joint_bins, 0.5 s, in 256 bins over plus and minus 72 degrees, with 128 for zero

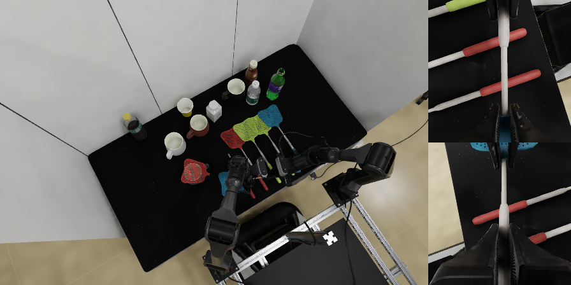R joints 31 89 -23 -73 -39 45, 185 -49 108, 15 79 -59, 94 -30 -17, 8. L joints -44 103 -71 -12 62 71, 216 43 114, -17 -16 -97, -94 32 11, 9. Camera 85 254 1362, 26 -13 -96, -49 -87 -1

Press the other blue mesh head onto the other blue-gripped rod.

128 128 128 128 128 128 0 129 128 128 127 128 129 0
